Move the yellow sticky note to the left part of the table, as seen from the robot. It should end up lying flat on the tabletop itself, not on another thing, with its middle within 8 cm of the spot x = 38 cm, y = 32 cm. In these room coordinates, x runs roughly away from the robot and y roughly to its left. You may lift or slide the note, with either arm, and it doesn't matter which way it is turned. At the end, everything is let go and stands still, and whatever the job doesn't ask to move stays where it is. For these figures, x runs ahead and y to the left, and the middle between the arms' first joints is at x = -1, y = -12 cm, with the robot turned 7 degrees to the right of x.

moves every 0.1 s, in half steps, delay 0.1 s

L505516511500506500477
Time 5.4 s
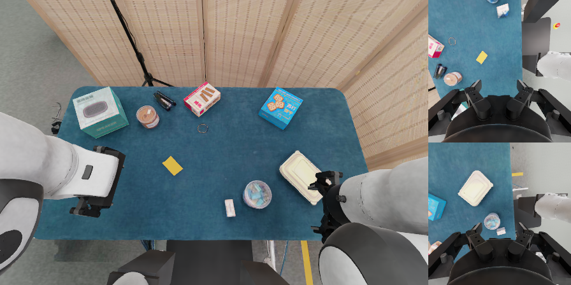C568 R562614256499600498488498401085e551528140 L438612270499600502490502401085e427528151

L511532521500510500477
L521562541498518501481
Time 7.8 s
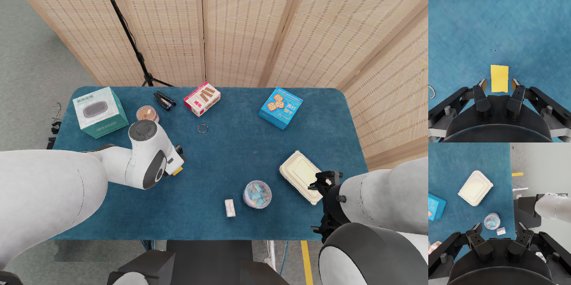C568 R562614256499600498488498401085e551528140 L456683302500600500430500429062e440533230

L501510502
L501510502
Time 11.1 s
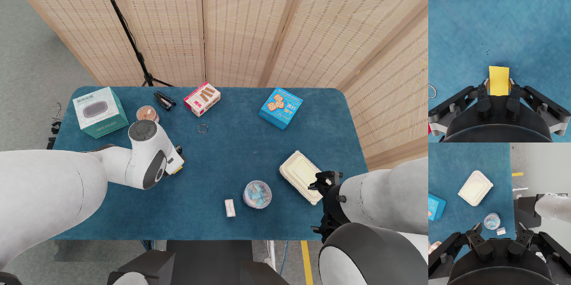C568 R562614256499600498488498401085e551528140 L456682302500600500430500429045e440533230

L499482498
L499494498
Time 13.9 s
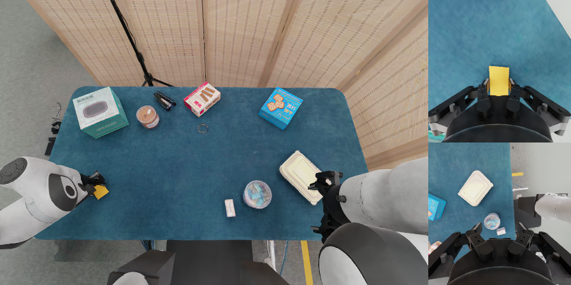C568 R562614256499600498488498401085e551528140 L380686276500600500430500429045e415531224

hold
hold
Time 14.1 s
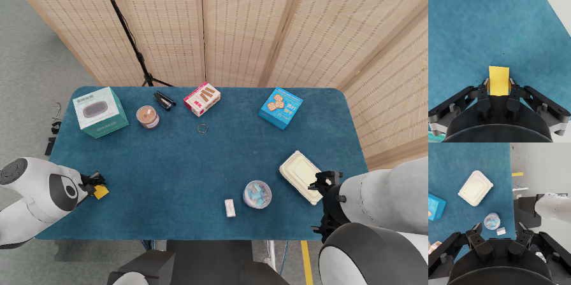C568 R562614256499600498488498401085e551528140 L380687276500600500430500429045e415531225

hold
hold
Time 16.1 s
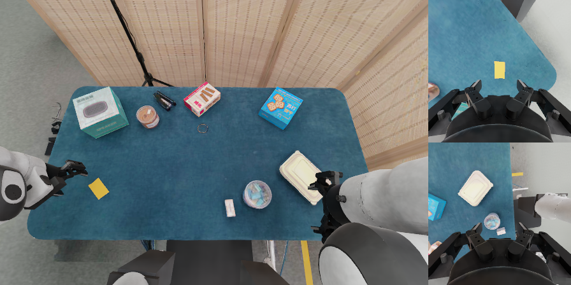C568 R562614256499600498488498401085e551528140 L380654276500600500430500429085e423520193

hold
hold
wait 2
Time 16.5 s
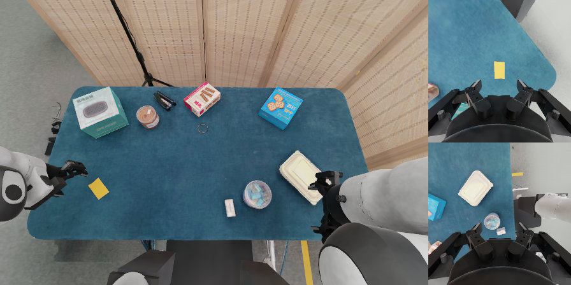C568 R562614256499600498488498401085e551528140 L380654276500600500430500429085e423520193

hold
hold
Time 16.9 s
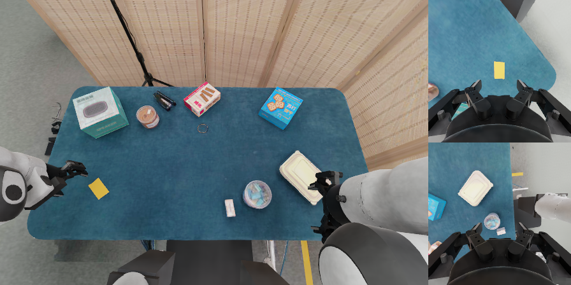C568 R562614256499600498488498401085e551528140 L380654276500600500430500429085e423520193

hold
hold
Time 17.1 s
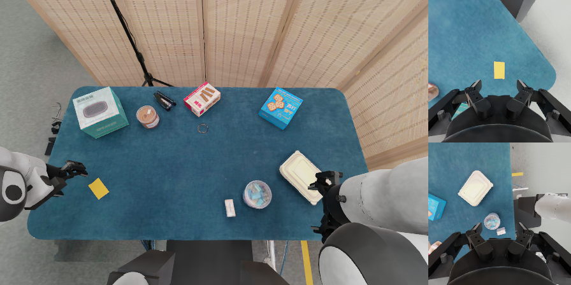C568 R562614256499600498488498401085e551528140 L380654276500600500430500429085e423520193

hold
hold
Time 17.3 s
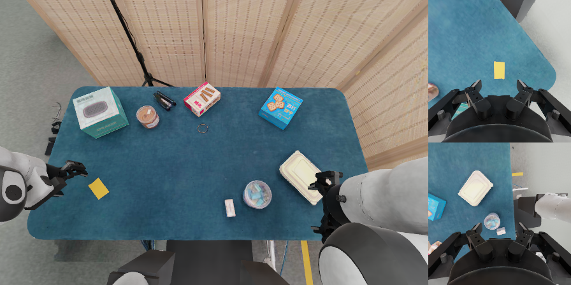C568 R562614256499600498488498401085e551528140 L380654276500600500430500429085e423520193

done
